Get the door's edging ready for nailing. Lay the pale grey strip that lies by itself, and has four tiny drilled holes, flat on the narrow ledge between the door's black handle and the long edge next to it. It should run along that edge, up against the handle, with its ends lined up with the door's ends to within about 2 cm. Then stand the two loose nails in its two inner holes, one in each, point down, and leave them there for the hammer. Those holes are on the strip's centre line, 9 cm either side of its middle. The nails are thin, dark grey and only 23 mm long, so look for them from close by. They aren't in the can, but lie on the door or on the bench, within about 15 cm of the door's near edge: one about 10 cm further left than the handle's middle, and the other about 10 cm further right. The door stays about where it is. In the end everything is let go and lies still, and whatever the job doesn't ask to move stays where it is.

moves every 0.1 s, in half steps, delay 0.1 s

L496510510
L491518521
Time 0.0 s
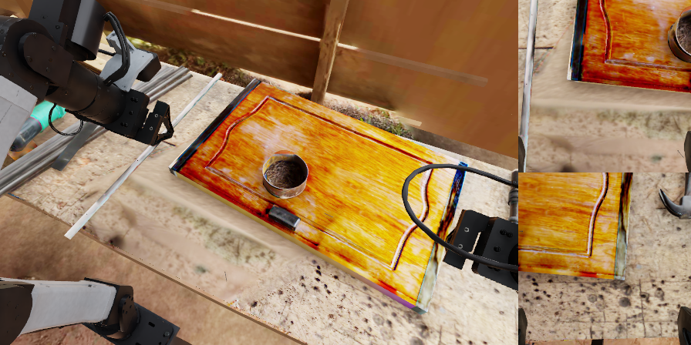C556 R578599288518589541591501458098 L451597342518588544593500462098

L484536541496502502495
L479550560494504502495
L484548561496506502500
L484550562498508501494
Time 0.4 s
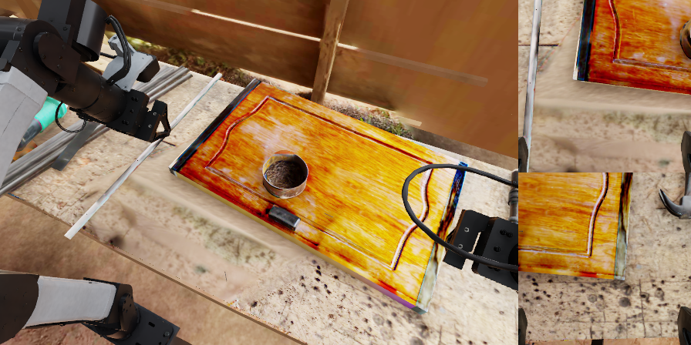C556 R578599288518589541591501458098 L448602347516589542593500464095

L485546564500508500494
L481550570500508500500
L488538555500508500500
L487542553500508500494
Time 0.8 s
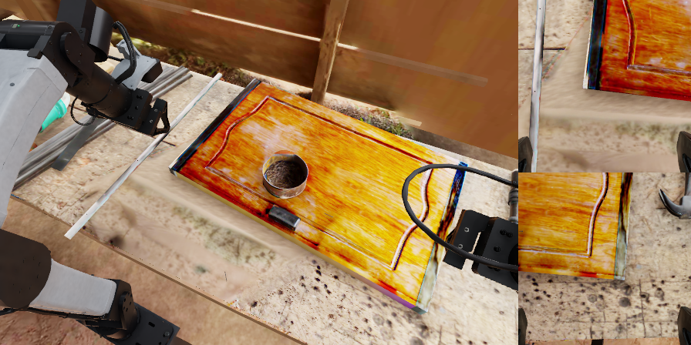C556 R578599288518589541591501458098 L444610356516591539593499464089

L484542556500508500494
L479554567498508501500
L484544552498506501500
L487542553500508500494
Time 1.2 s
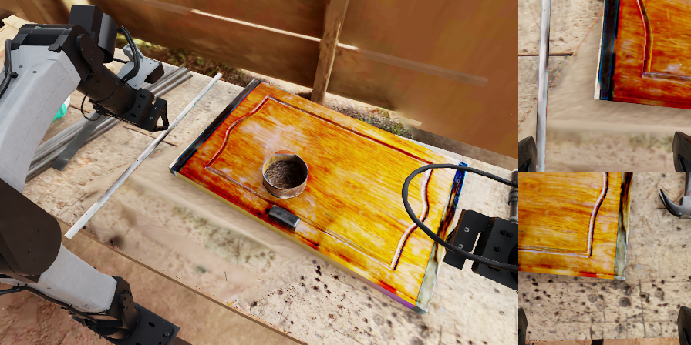C556 R578599288518589541591501458098 L441618364515592536593499462084

L484536556502508499494
L478546567500508500500
L483536554
L484534556502506499495
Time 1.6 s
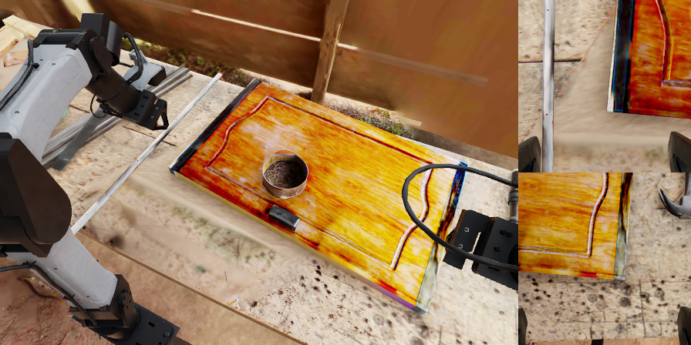C556 R578599288518589541591501458098 L438626372515593533592499461079

L484530561502506499495
L478540574502506499500
L483534554
L483540550500506500494
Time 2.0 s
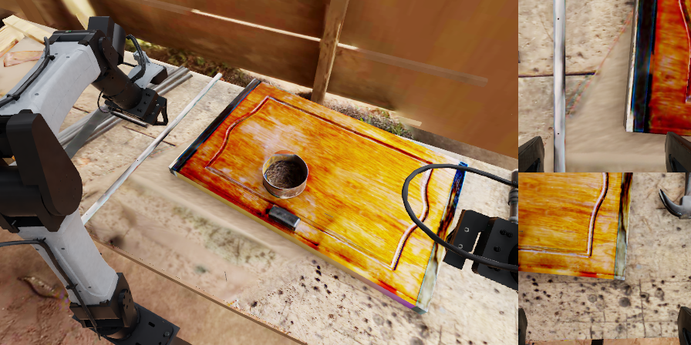C556 R578599288518589541591501458098 L435633381515594532592499460075

L483536554500506500494
L477544572500506500500
L482538552
L485546547496506500494
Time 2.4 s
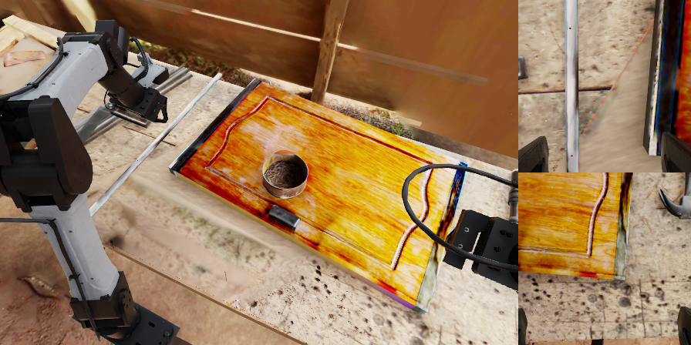C556 R578599288518589541591501458098 L432639389514594531591500459069

L486548546496506502494
L485552560496506502500
L486570555492506501500
L485574549490504502500
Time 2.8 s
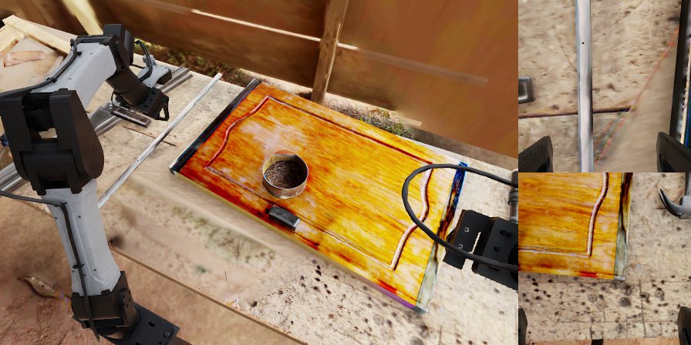C556 R578599288518589541591501458098 L431646398514595530591500458064

L489554530491504504500
L493548520491502504493
L495542515491502504493
L498542516491502504500
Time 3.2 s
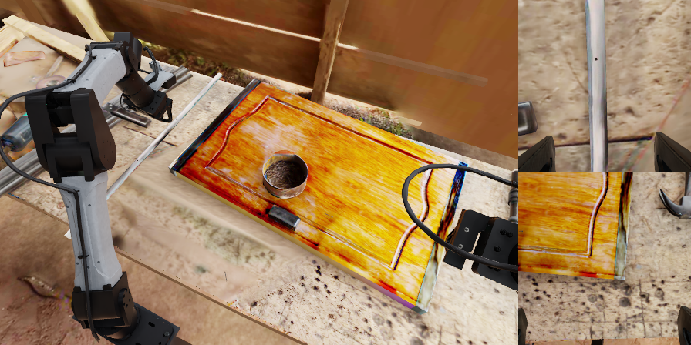C556 R578599288518589541591501458098 L429655405513595527590499457060

L500546511489502505500
L501544502486502503500
L502536499488502503500
L506530498490502502500
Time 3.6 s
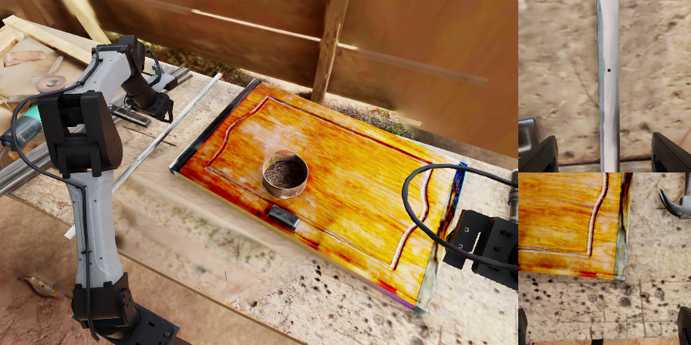C556 R578599288518589541591501458098 L428660408512596525591500458058

L507530497490502502500
L509532496490502502500
L510534498490502502500
L509532496490502502500
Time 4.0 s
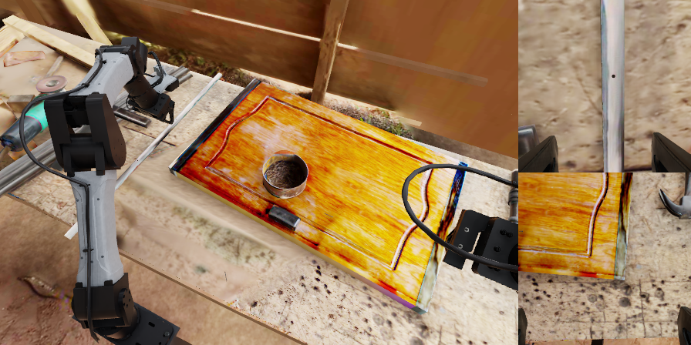C556 R578599288518589541591501458098 L428662409511596524590500457058

L509526494492502501500
L508518493492502501500
L507516491492502501500
L505514491494502500500
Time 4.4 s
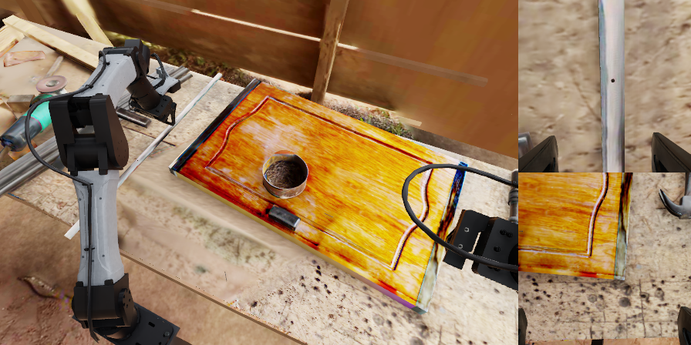C556 R578599288518589541591501458098 L429664410511597523590500457058

L505516491494502500500
L506518489492502501500
L507518491492500501500
L507518491494500500500
L507518491494502500500
L507518491494502500500
L507518491494502500500
L507518491494502500500
L507518491494500500500
L505518491494500500500
L503516492494500500500
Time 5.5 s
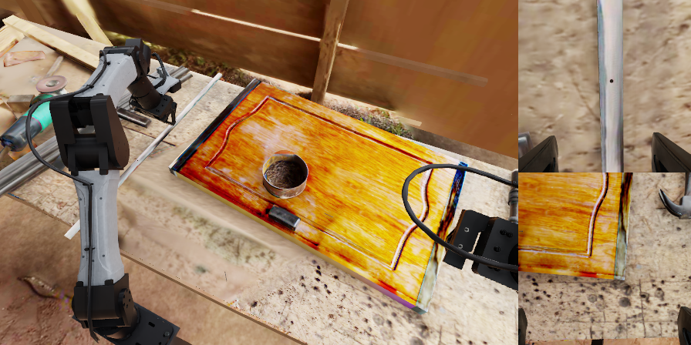C556 R578599288518589541591501458098 L429664410510597523590500457058

L501516493
L501516491
L501512493
L501512493
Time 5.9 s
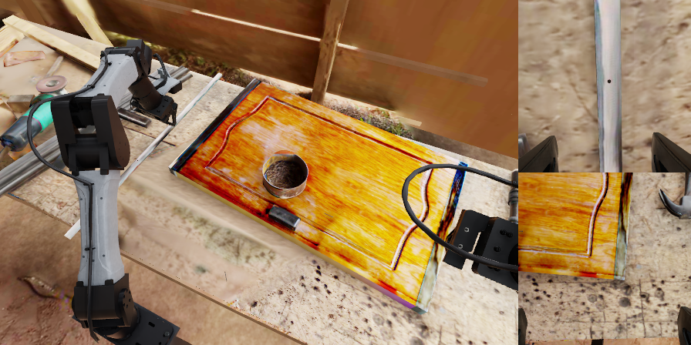C556 R578599288518589541591501458098 L429664410510597522590500457058

L501512493
L501512493
L501512493
L501512493
L501510493
L500508496
L500504496
L501502497
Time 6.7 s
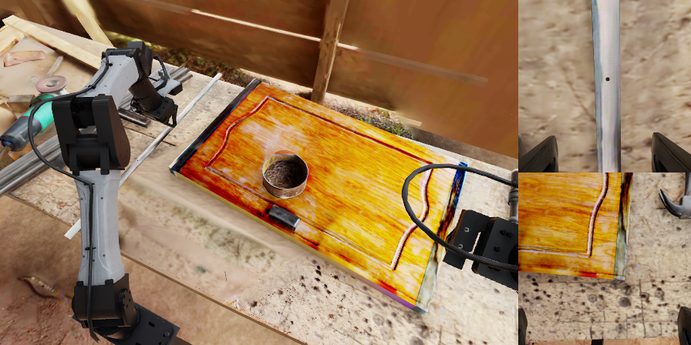C556 R578599288518589541591501458098 L429665409510597521590500457058

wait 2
L502512499500500500494
L504520498500500500494
L504520500
L502516504
L502510510
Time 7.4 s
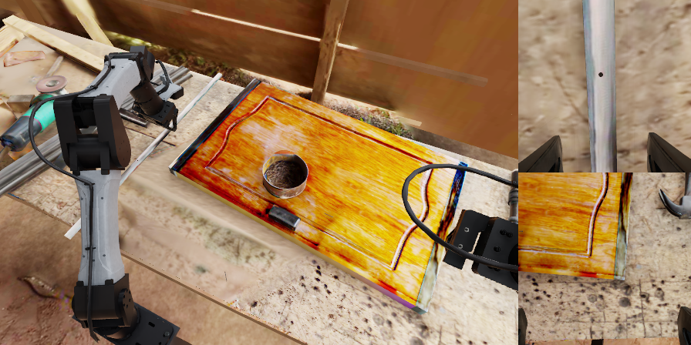C556 R578599288518589541591501458098 L430668408510598519590499456053

L501514508
L500516506
L500516506503500501494
L500518504503500501494
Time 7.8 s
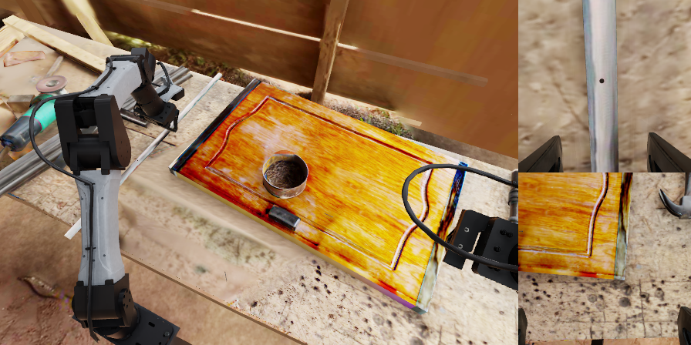C556 R578599288518589541591501458098 L430670408510598520590499456052

L500514504
L500510504
L500504506
L500504504
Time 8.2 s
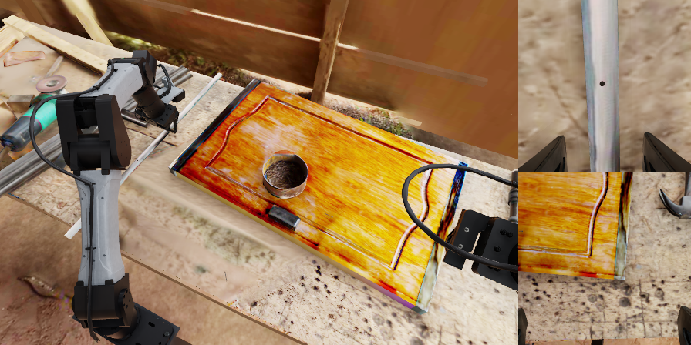C556 R578599288518589541591501458098 L430671408510597520590500456048

L499504503502500499460
L501504502502500499460
L501504502502500499474
L501504502500500500484
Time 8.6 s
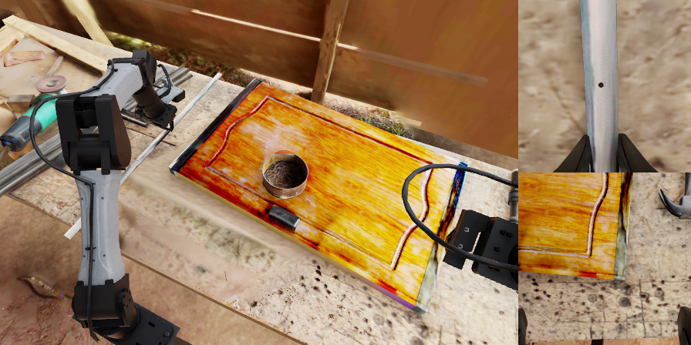C556 R578599288518589541591501458098 L430671409510597520590500456018

L501504502502500499484
L501504502502500499484
L501504502
L501504502
L501504502
L501504502
L501504502
L501504502
L501504502
L499504503
L501492502
L501478502
L499466503
L499454503
L500444504
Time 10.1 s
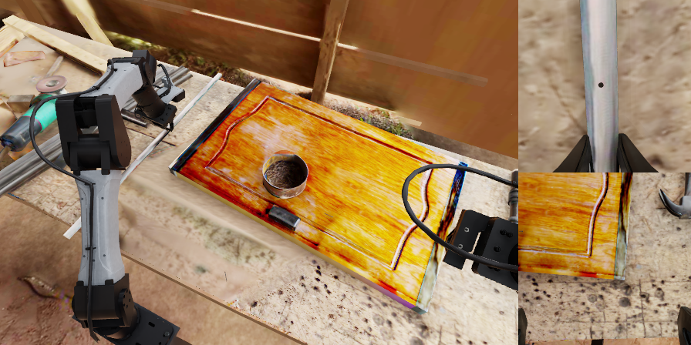C556 R578599288518589541591501458098 L430670408510598520590500456018

L501444502
L501460497
L500474496
L500482496
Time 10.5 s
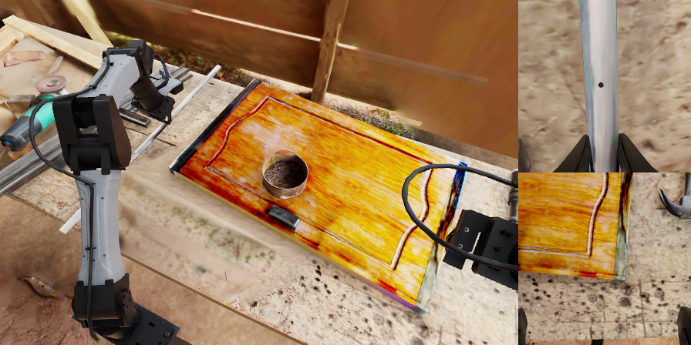C556 R578599288518589541591501458098 L430665409510597521590500456018

L500482500
L500482504
L500482504
L500482506
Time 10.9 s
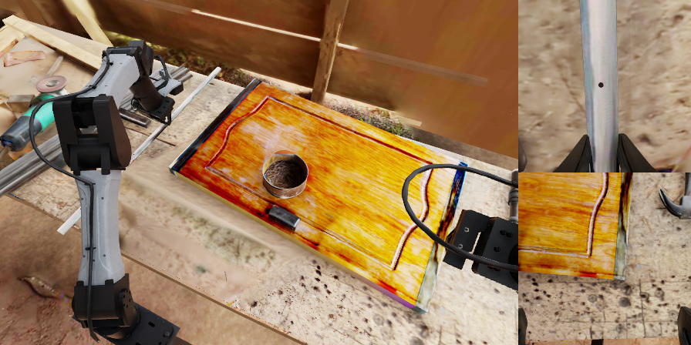C556 R578599288518589541591501458098 L430664408510598519590500456018

L500484504
L500484504
L500484504
L500484504
L500484504
L500484504
L500486504
L500486504
L500488504
L499490503
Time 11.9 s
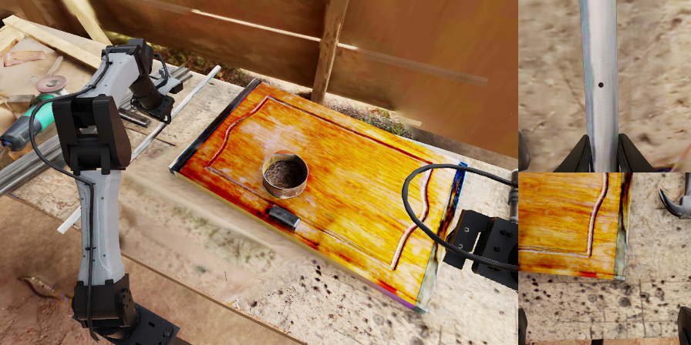C556 R578599288518589541591501458098 L430664409510597520590500456018

L501490502
L501494502
L501494502
L501494502
L501494502
L501494502
L501494502
L501494502
L519488494500490500490
L539482489500480500490
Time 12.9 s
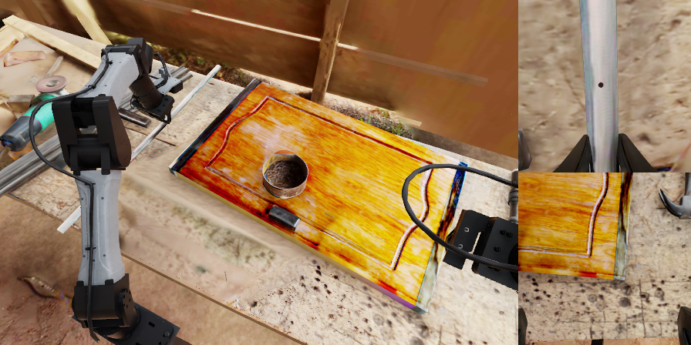C556 R578599288518589541591501458098 L430663409510597520590500456018

L563474479500468500490
L578458473504460500490
L561438486511462500490
L555426486515458500490
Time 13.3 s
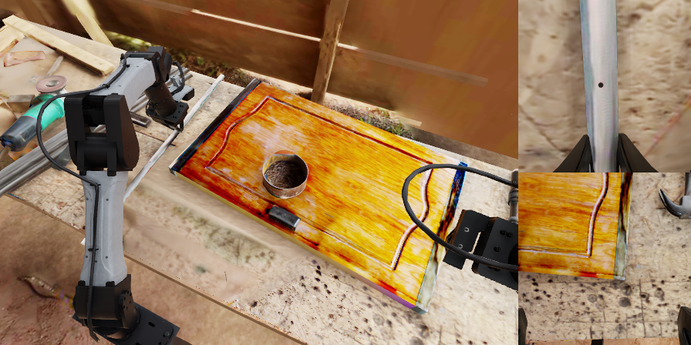C556 R578599288518589541591501458098 L441666403508599514594497467018

L550432484514452503490
L536448481510456503490
L539454473510454503490
L546456464510452503490
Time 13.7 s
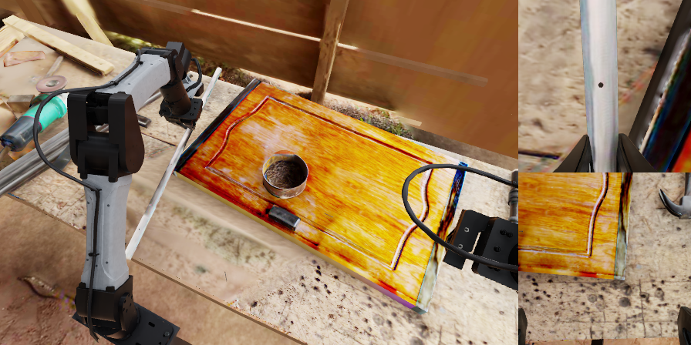C556 R578599288518589541591501458098 L451661400504598518599498484018

L534458467510458503490
L537452463512456502490
L535452458513452501490
L526458457512456502490
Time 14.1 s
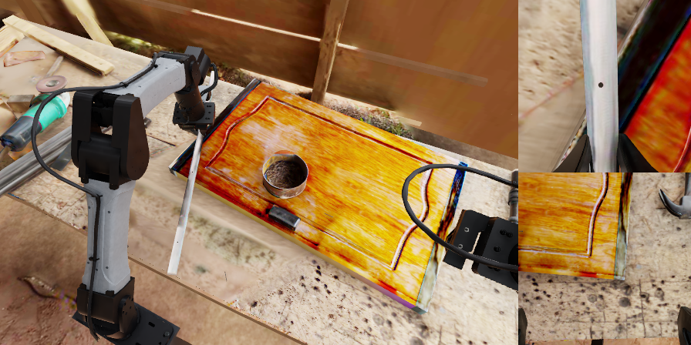C556 R578599288518589541591501458098 L459659392500599517600500503018

L529460449512456502490
L529464445513454501490
L521468444512456502490
L523468439512456502490
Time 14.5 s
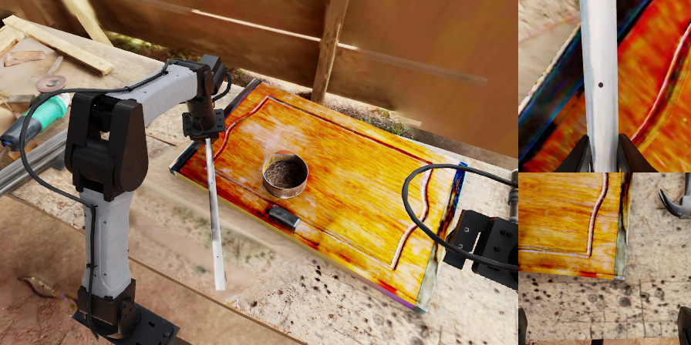C556 R578599288518589541591501458098 L466658382495599516598501521018

L523468439513454501490
L517472441512456502490
L520474438512454502490
L522476437512452502490
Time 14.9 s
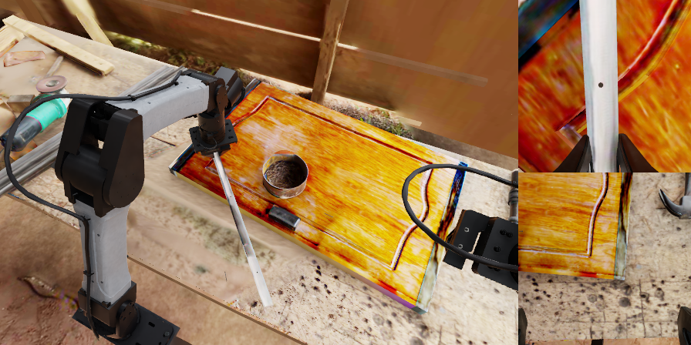C556 R578599288518589541591501458098 L472657372492598516592502538018

L514478443510458503490
L518480439508456503490
L519480436508454503490
L511482442506460504490
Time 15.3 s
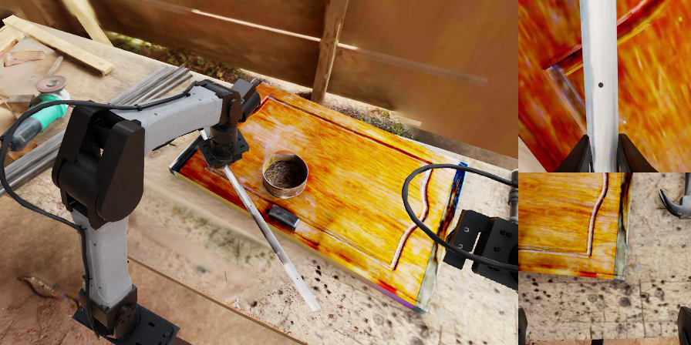C556 R578599288518589541591501458098 L479656363489598516584500554018

L514484434506464504490
L515484431506464504490
L509484438506468504490
L519484434504468505490
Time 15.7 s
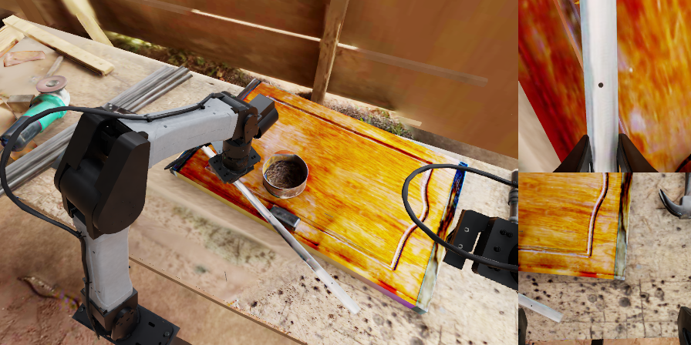C556 R578599288518589541591501458098 L486657353487598515575500566018

L518486432504466505490
L513488441504468505490
L514490438504468505490
L509492442502468506490
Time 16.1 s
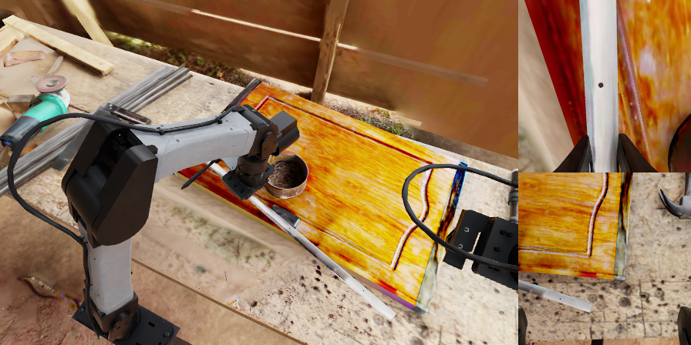C556 R578599288518589541591501458098 L493657344485598514567499575018

L507492443503470507490
L499492455501476508490
L497496465501478508490
L495500472500480506490
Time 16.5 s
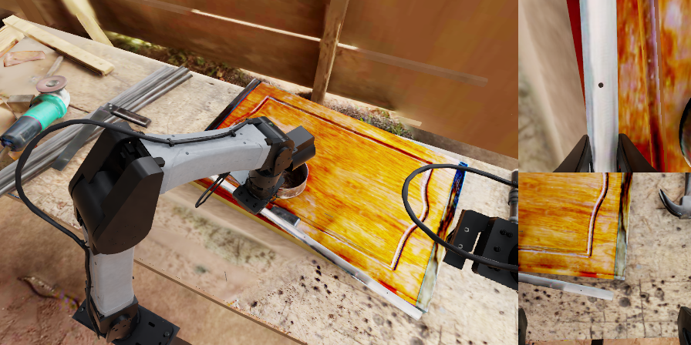C556 R578599288518589541591501458098 L498657336484598513558499581018

L498502475500482506490
L499504477499486507490
L496506480499488507490
L493510488499492507490
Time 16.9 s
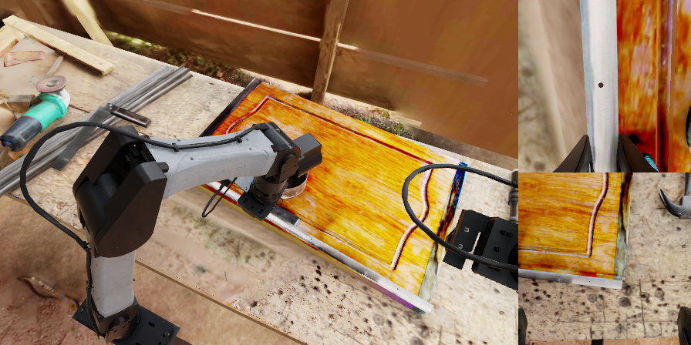C556 R578599288518589541591501458098 L500657333483598513552498585018

L490512491499494507490
L491516495499496507490
L492518497499498507490
L492514497499500507490
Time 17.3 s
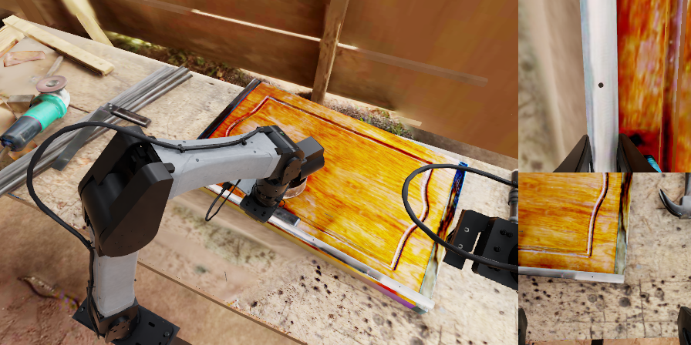C556 R578599288518589541591501458098 L500659333482598512550498587018

L492508497498500505490
L490504496
L490502496
L490502496
L490502496
L490502496
L490502496
L490502496
L490502496
L490502496
L490502497
L490502497
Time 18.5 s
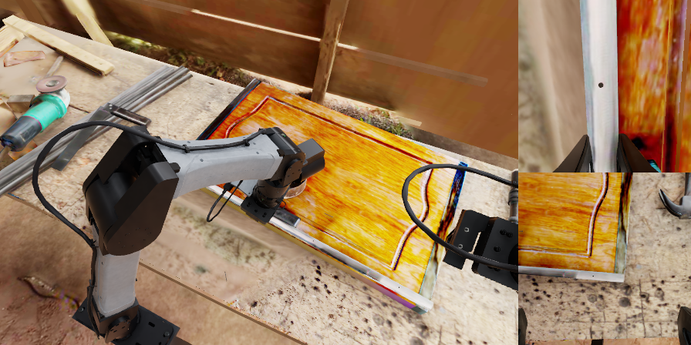C556 R578599288518589541591501458098 L501660333482598511550499587018

L493502499
L493502499
L493502499
L493502499
L493502499
L493502499
L496500500
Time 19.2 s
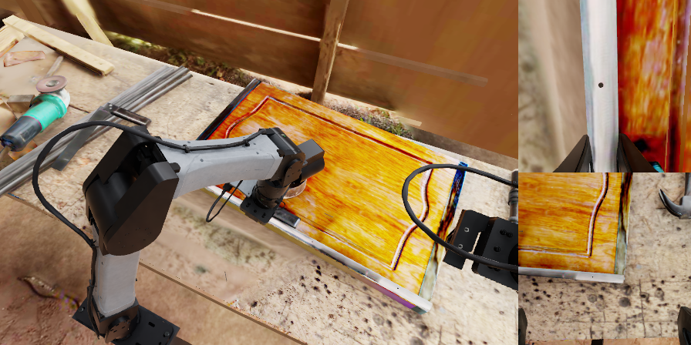C556 R578599288518589541591501458098 L500660332481598511550500587018

hold
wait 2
L502504504
L504508505
L507512508
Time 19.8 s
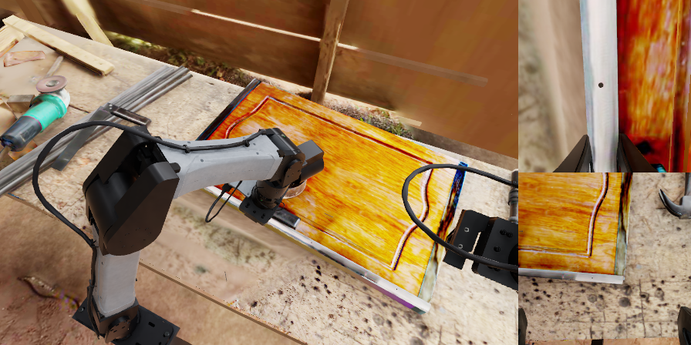C556 R578599288518589541591501458098 L500660332480597510550501587018

L510516509
L513514510
L516512513
L516508513505498496490
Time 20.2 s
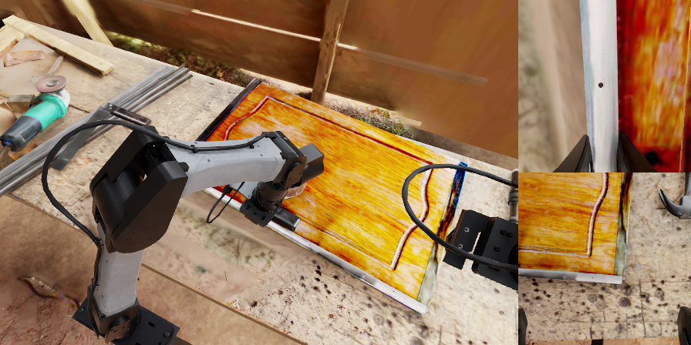C556 R578599288518589541591501458098 L499663332478597509550503587018

L516506513505498496490
L513506512505500496490
L512506513506500498490
L512506513506500498490
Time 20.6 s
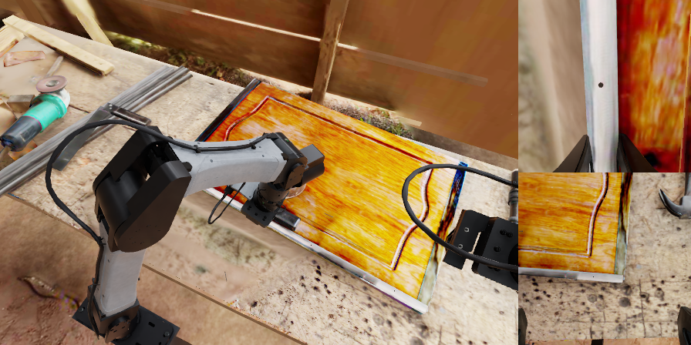C556 R578599288518589541591501458098 L500664332479597509549503587018

L511504511506500498490
L509504511
L509502511
L509502511
L509502511
L509502511
L509502511
L508502510
L508502510
L507502508
L507502508
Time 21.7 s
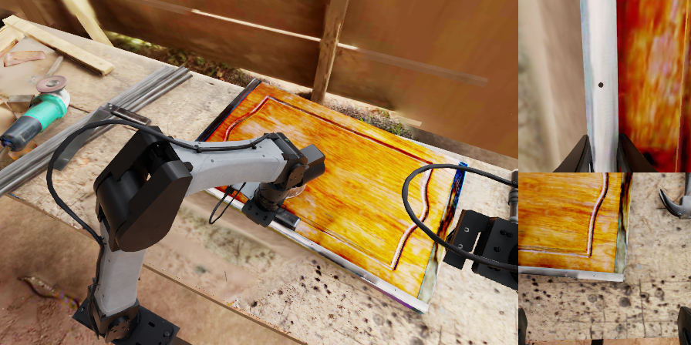C556 R578599288518589541591501458098 L501664332479597509549502587018

L507502508
L506502509
L505502507
L505502507
L507500508
L509498507
L510498509
L513498510
L513500510
L513500510
